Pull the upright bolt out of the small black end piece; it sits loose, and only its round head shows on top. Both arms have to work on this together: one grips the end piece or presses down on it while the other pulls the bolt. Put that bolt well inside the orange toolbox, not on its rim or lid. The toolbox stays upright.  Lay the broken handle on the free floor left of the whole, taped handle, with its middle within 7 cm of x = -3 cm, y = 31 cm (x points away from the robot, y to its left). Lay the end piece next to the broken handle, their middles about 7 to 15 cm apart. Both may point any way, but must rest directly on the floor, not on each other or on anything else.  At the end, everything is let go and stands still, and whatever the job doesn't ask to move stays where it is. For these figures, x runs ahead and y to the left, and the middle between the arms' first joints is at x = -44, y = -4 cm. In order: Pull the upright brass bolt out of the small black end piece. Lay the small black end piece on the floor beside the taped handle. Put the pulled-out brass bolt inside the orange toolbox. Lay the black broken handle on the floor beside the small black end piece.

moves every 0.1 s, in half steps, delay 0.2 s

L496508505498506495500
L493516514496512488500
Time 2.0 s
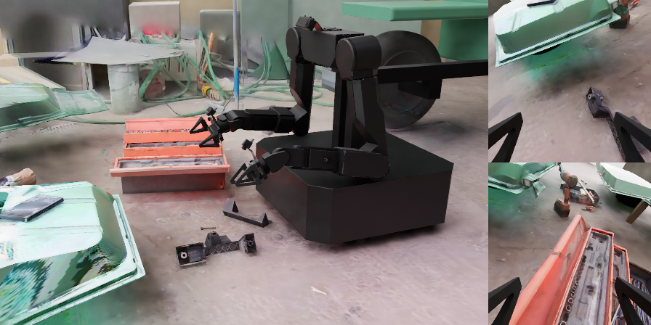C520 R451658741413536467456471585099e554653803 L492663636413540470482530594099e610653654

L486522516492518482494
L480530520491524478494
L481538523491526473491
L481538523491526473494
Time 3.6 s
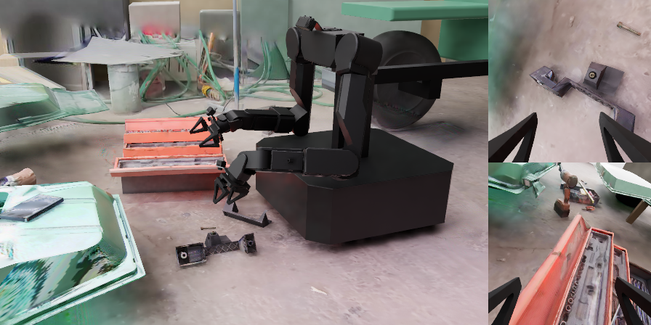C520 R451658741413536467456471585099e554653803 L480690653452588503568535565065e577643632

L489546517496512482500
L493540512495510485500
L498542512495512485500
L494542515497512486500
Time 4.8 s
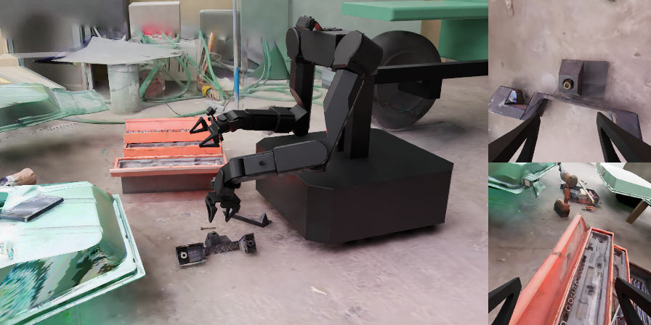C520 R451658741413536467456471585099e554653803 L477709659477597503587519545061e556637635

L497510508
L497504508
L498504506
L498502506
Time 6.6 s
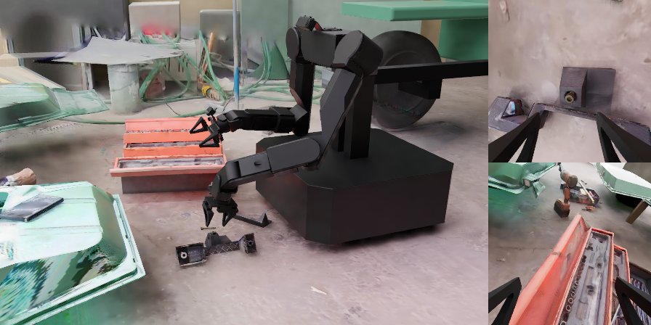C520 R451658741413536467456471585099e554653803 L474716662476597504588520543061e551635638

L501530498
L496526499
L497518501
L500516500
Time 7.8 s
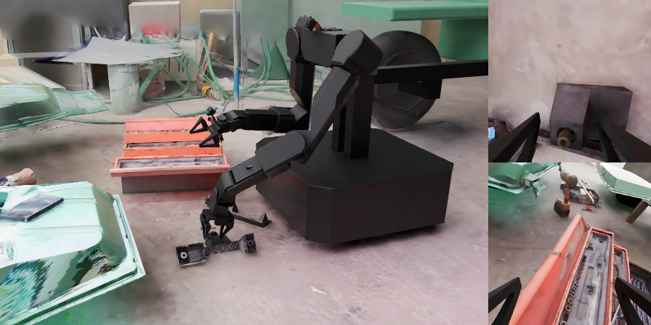C520 R451658741413536467456471585099e554653803 L472727663476597504588520543061e542633646

L501502498499500502460
L503502499500502500460
L503502499500502500463
L502502501500500500464
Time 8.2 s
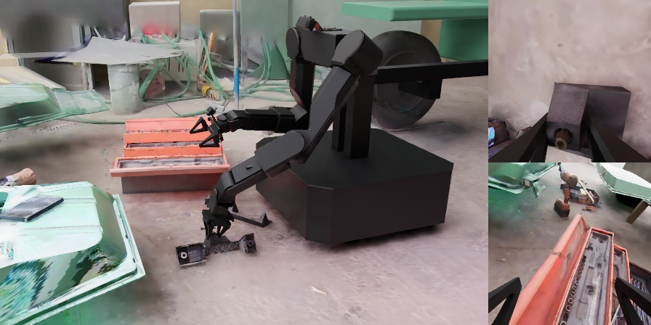C520 R451658741413536467456471585099e554653803 L472727663475597503588521543038e541633646

L503502499500500500464
hold
L504502499
L504502501
L504502499
L504502499
L504502499
L504504499
L504504499
L504502499
L504502499
hold
L504504499
L504502499
hold
L502492513
L499484525
L505482544504508501490
L512484549506516502490
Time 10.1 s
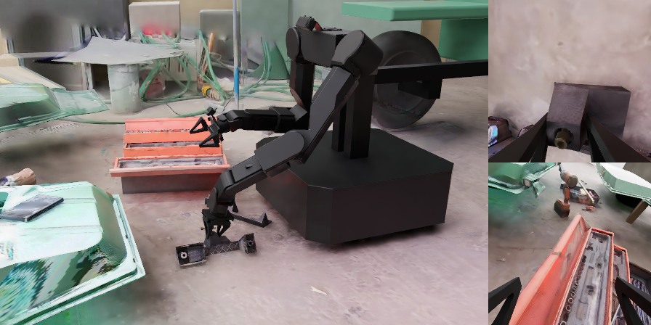C520 R451658741413536467456471585099e554653803 L472726663476597501588521542038e541633646

L524490551506526502490
L535494545501534503490
R507502488503492497500 L542498543499538502490
R515506476507486494500 L543498550502538501490
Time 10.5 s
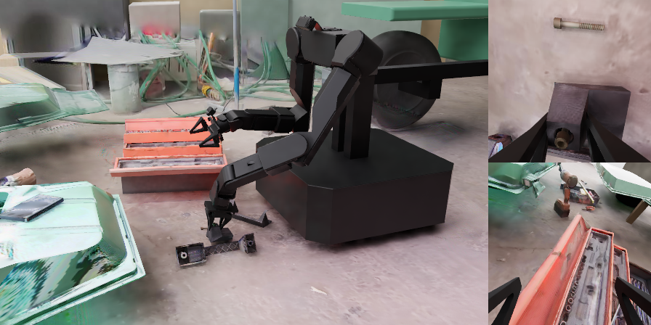C520 R451658741413536467456471585099e554653804 L475723674476597507594521526038e544635646

R523508461511476493490 L536498547501532503490
R529506449514468492490 L530500541501526503490
R529500445514466492488 L530514528500516500490
R525496443514466492494 L525522520500508500490
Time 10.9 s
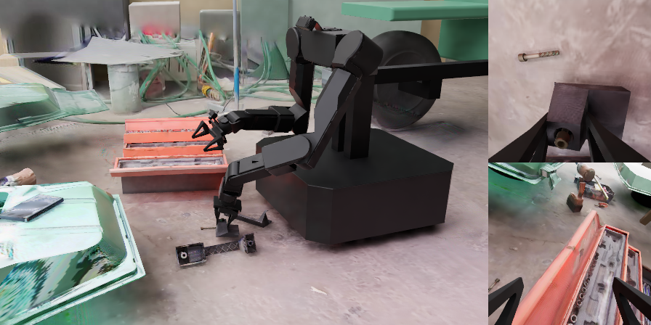C520 R457663734422546457441469574089e551652806 L481723683478597513598522504038e546636645

R528498442514466492490 L519522511
R527500444514466492493 L513520505
R529504445514466492490 L511516500
R526508448515468493494 L509514503
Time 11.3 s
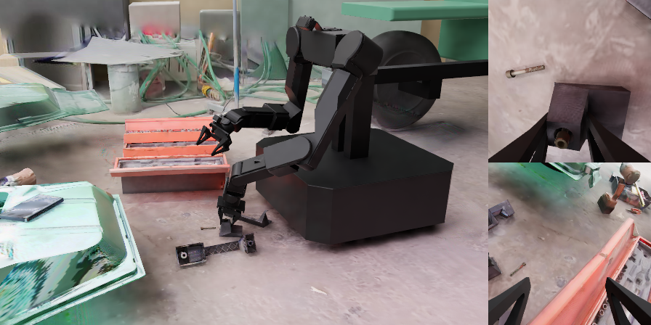C520 R464664722439557445422468554076e543650807 L483726684478597513597522500038e547637645

R525518449517468489491 L508508507501500498522
R524526451515468488494 L508506507501500498522
R520534456517468489490 L511484504503500499519
R521542461517468487493 L515462501
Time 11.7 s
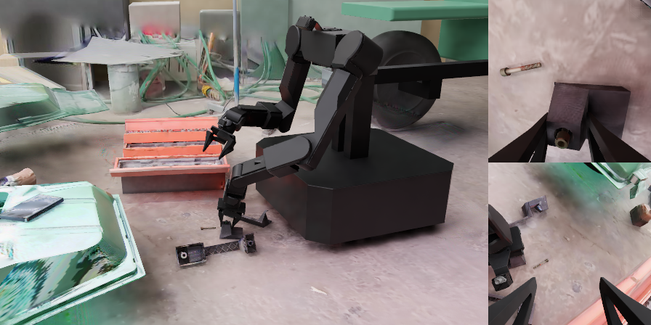C520 R470666710457566438410469530063e532648805 L484727684478597513598522501054e548637645

R516546463517468489491 L523442502511500500500
R515550465517470489494 L530438488511500500500
R515558465517470487492 L550456480520502497505
R514562467517470487495 L567474486531504492505
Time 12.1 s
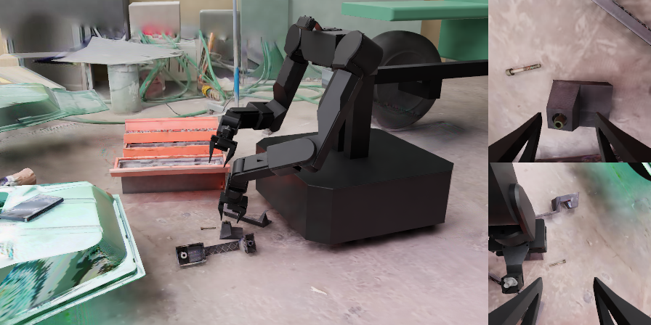C520 R476674703477576439404474503050e522645800 L488718683481597514598519500057e552637640

R507542475510482491500 L550490484517502494500
R509546476510482491494 L549492482517502494505
R515562476513474488494 L558484493529506491505
R506550479512482491500 L549490488519504494500
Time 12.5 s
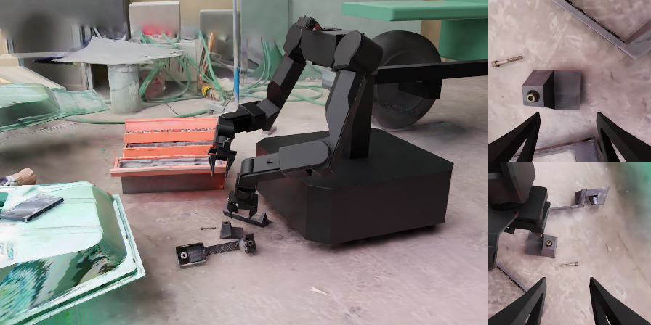C520 R479684698493582443403481483043e513642794 L498715681487594531599514499062e560636630

R501550481513484494495 L544508480516502491507
R509560482514476492495 L543514505523504489507
R506552483514482492500 L532518499514504490500
R504542484513486494495 L521520489507502494505
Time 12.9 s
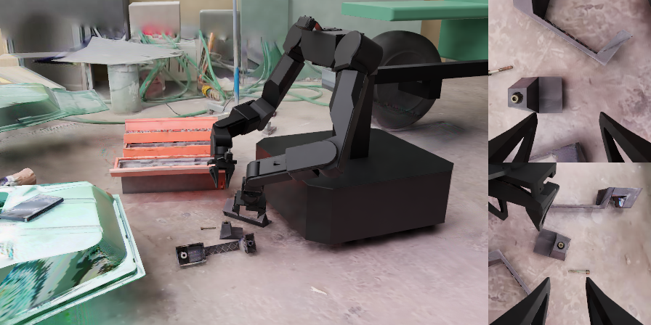C520 R481695693508586449407488466035e507639786 L506713681493588548600509498070e564634626

R504542489511484493495 L513516483504500495500
R504540489510486495500 L509512482504498495500
R500530489508490496500 L504510482
R502524494508492496500 L506510483499500497500
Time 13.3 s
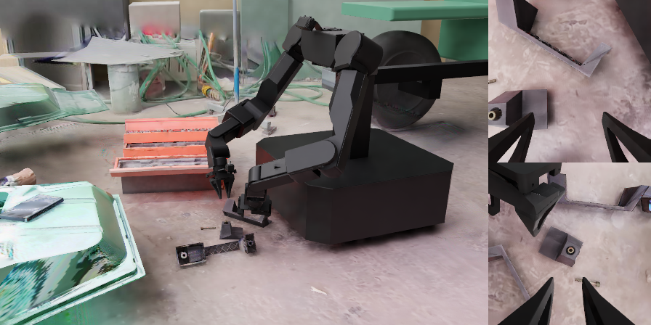C520 R483702690516588456411494456030e502636778 L509716682497584554600506496073e563634626

R499520497507492498500 L505506487
R500516494505494498500 L501504485
R498516493504494499500 L500502487
R500516494504494499500 L500502487
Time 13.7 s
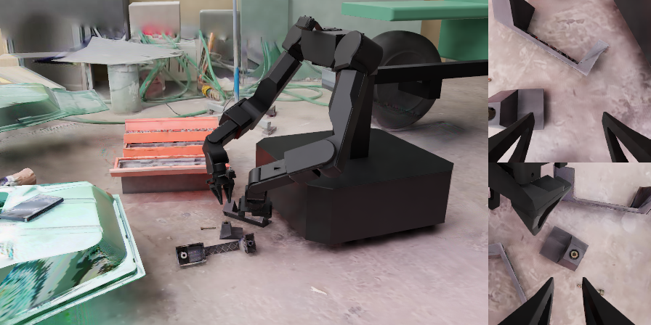C520 R483706689521589459413498451030e499634772 L510717682498584554600505496073e563634626

R501516496507494498500 L500502487
R498510495504494499500 L500502487
R495504496 L500502487
R496500499 L500502489
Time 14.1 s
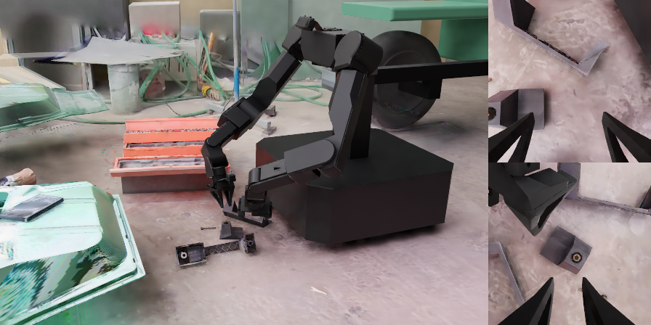C520 R484708688524589462415500448030e498633769 L510717682498584554600505496073e563633626

L501502492
hold
hold
hold
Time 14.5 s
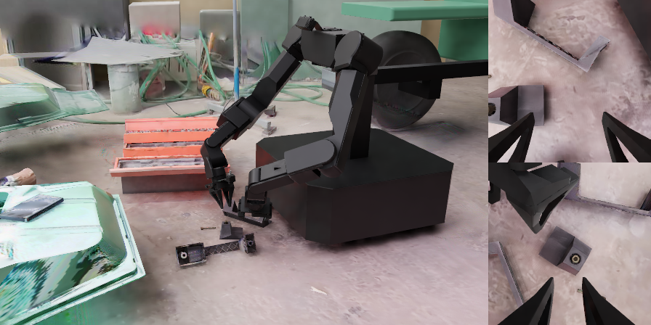C520 R484708688524589462415500447030e497632766 L510717681498584554600505496073e563633625

R499516485502506501500 L492518497500494500500
R502528471502510501500 L487532495500488500500
R508522473503508499500 L494528500499490497500
R506518483502506501500 L494524517501494498500
R499522491502506501500 L490524522503494499500
R501524496503506499500 L493526519503494499500
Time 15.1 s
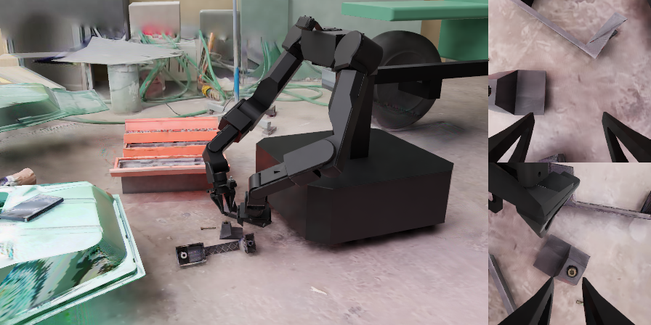C520 R484712682521590462413500452030e498633761 L508722677494586551600505503073e562634626

R504516495 L497518514
R502510494 L502516513
R499514497 L501516515503498499500
R498514499 L504516518
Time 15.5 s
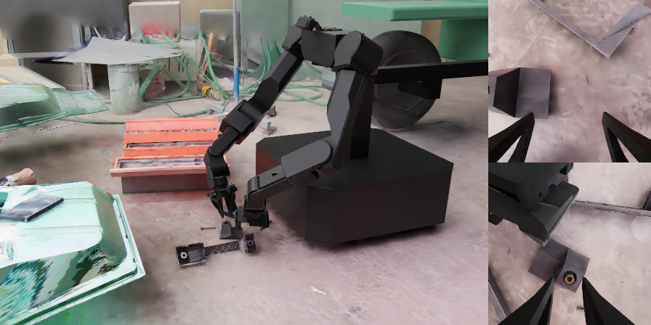C520 R485716682521590462411501454030e499633759 L506726677492586551600506506073e560635629

R496512499 L503514520
R496514499 L502516518
R497514501 L504516518
R497508501 L504510518
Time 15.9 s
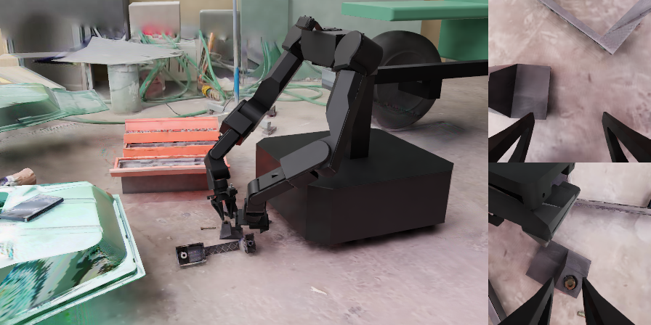C520 R485718681521590462411501454030e499632757 L506728677492585551600505507073e560635630

L502502518
R496498499 L500500517
R497496497 L500500517
R497496497 L500500517
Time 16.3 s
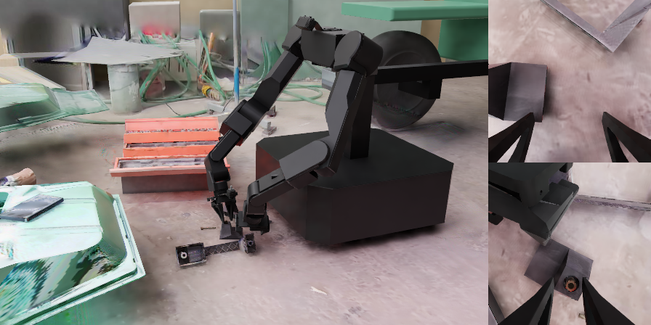C520 R485720682521590462411501454030e499632755 L507730677492586551600505507073e559636631

R497496497 L500500517
R497498497 L500500517
R497496497 L501500515
R497496497 L503502510
R497496497 L501500504
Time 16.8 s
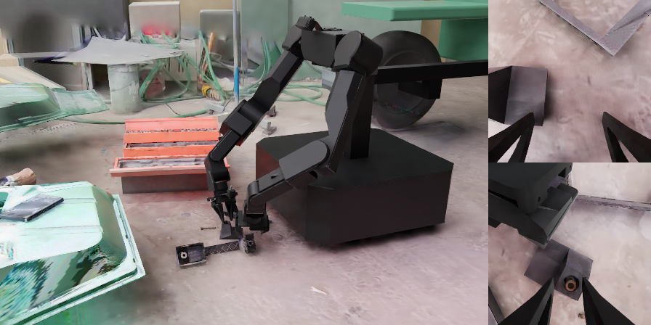C520 R485720682521590462411501454030e499632755 L506729679492585552600505507073e559636632

R497496497
R497496497
R497498497 L503502503
L503502503
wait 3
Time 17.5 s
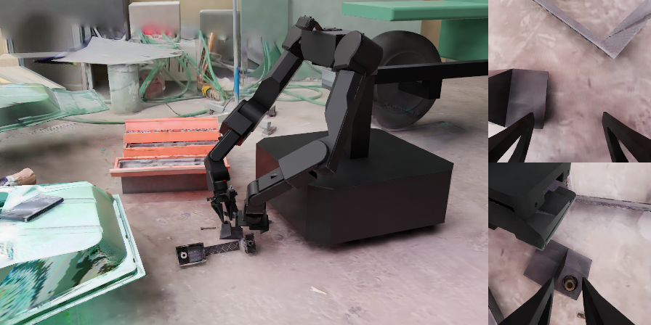C520 R485720682521590462411501454030e499632755 L506729679492585552600505507073e558636632

hold
R499502497 L501504503
R497504497 L501508503
R500506500 L504512501
R501508504 L506512500
R502508507 L509512499
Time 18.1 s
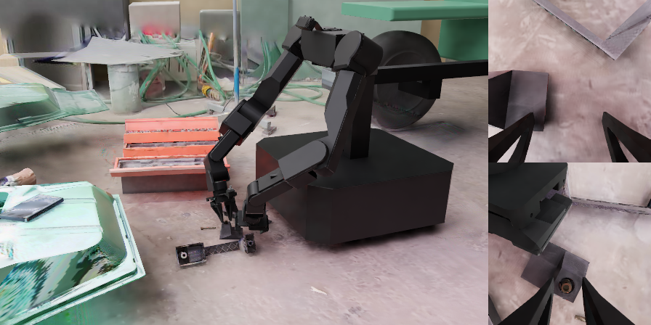C520 R484719680520590462411500454030e499631754 L506730679492585553600505507073e558636632

R502508507 L511514500
R501504504502502501470 L511514500
R501504504502500501470 L511512500
R504502499499500497486 L511512500
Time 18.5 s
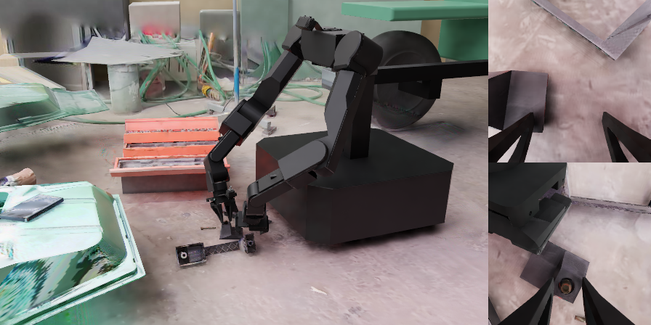C520 R484720681519591462411500454014e499631754 L506730679492584553600506507073e558636633

R504504501501500498491 L511512500
R504502501500500500491 L511512500
R503502499500500500491 L511512500
R504496499 L511512500
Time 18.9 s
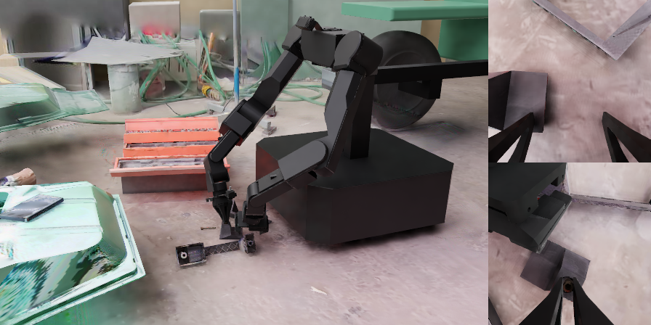C520 R484720681520590462411500454010e499631754 L506730679491584553600506507073e558636633

R504492501 L511512500
R504480501 L511512500
R505468498 L511512500
R503458497494502498491 L513512500
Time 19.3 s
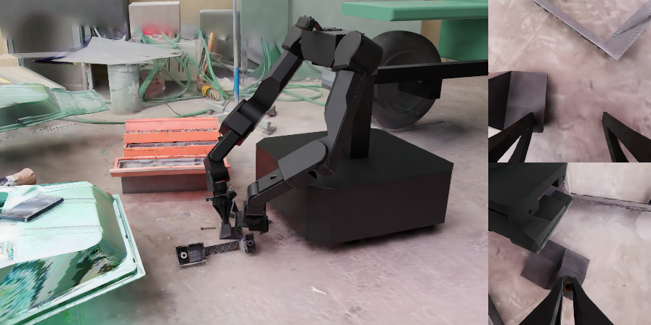C520 R484718681519592465412500453010e499631755 L506730679491584553600506507073e558636633

R504458499 L513512498
R504464499 L513512498
R504482499 L513512498
R506484500 L513512498
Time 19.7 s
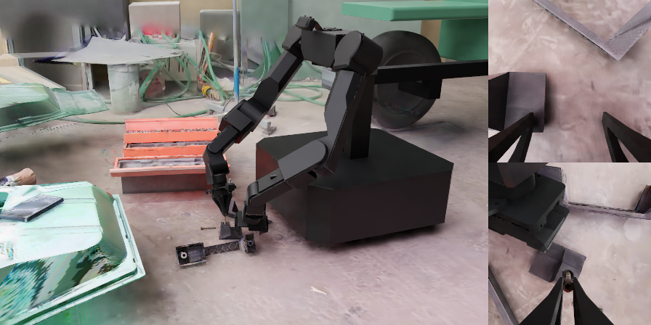C520 R483711680519591464411500454010e499633759 L505730680491584553600506507073e558636633

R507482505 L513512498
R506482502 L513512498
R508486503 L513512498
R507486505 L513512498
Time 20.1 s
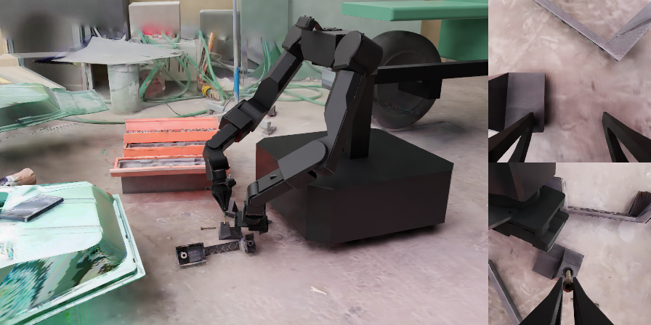C520 R483708680518591463411499454010e499633761 L505730680491584553600507507073e558636633

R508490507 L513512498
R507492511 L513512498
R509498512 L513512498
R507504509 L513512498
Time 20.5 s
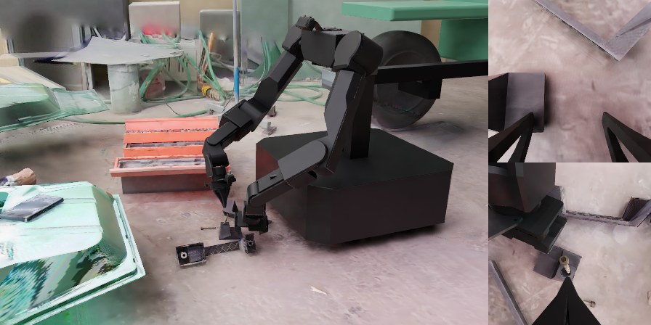C520 R483704679518591463411499454000e499634762 L505730680491584553600507507073e558636633

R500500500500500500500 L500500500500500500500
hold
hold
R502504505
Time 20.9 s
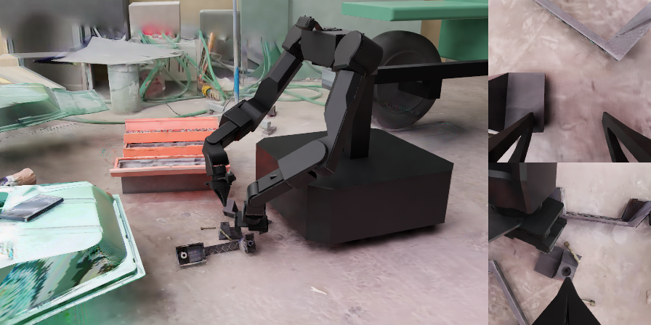C520 R483703679518591462411499454000e499634762 L505730680491584553600507507073e558636633

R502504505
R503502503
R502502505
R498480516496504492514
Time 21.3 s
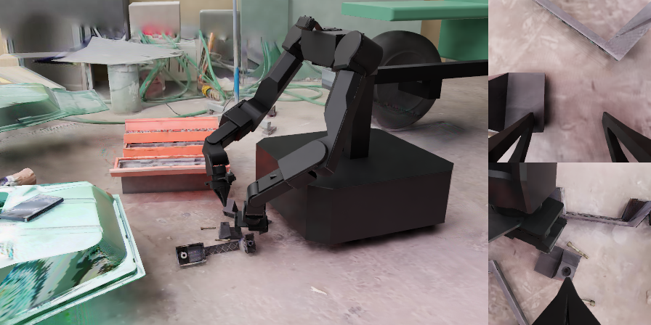C520 R483703679518591462411499454000e499634763 L505730680491584553600507507073e558636633

R492458529494506487507
R479440535488510487508 L500488500
R478444547488512485500 L500476500
R485446548489512483500 L501468498
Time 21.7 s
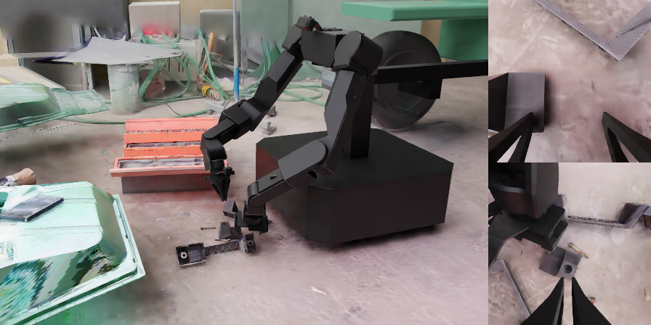C520 R481695682523588458410503456007e499634767 L505730680491585552600506507074e558636633

R493468530493506489500 L497472497
R489462536488510485507 L495460492494500500500
R488442551484514473507 L492442493485500494500
R470444570484518473508 L454430504481502499495
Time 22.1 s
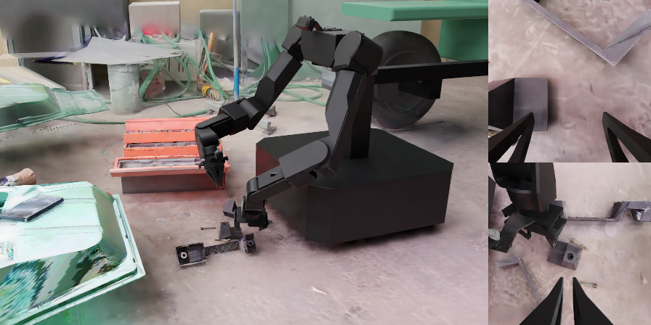C520 R480684687531581450409511461013e500634776 L506726679495587548600503506074e559636631

R469454574484520473505 L429436508475500499495
R482466561486516474506 L410454520477498500489
R492480550490512479500 L402470530483496505492
R494486540492510482500 L428490512483494500500
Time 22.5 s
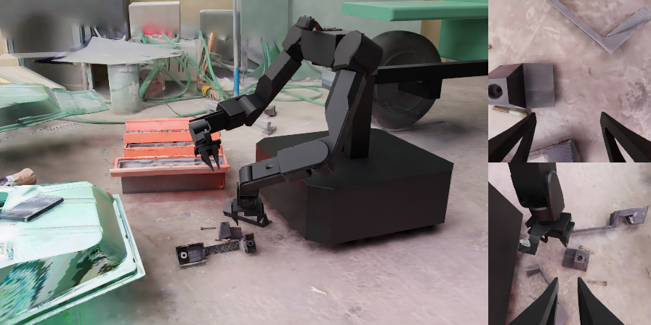C520 R474672699539566436408525470022e499633786 L498717679498595530600501504065e555635634

R500498528496506488500e497490531 L467500492491494497500
R500500528496506488500e497488531 L476502485491496497495
R497490531495506485500 L474500484490496498495
R492490533497508486500 L469494497492496499500
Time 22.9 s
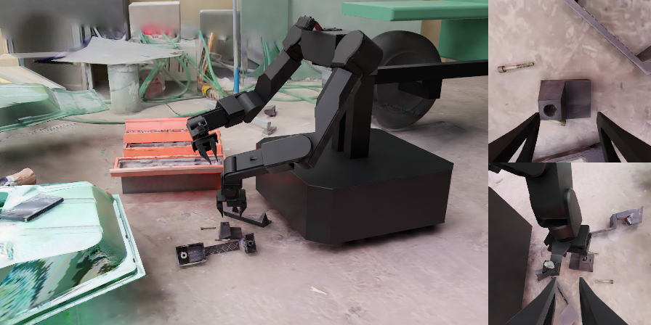C520 R474668704542557430410533473023e499631793 L489716681499598522600500506059e545634642

R493498531498508489500 L470490506493498502500
R495498524497506490500 L477494500
R499500521497504490506 L486496491
R499504521499504491506 L491496488
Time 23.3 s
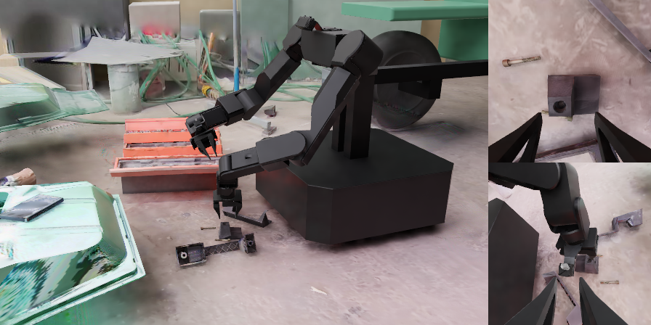C520 R472664707543550425411538475023e498629797 L485716682499598517600500507056e542633644

R498504523499506491500 L492494493
R497502525499506491500 L492494493
R501504522501504492500 L492496493
R503508516 L492496493
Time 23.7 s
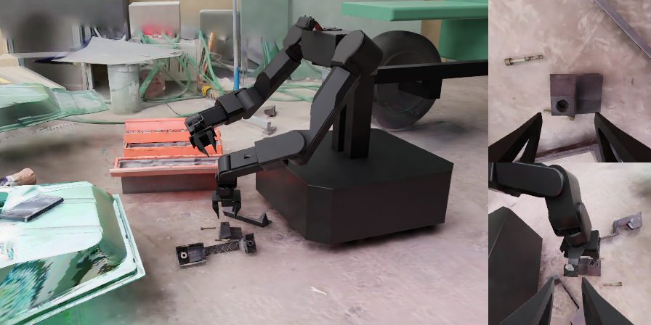C520 R471663709543547423412541476029e498628798 L484716682499598517600500507056e541632645

R505508510 L492494493
R504508508 L491492495
R504508508 L491492495
R504508508 L491494495
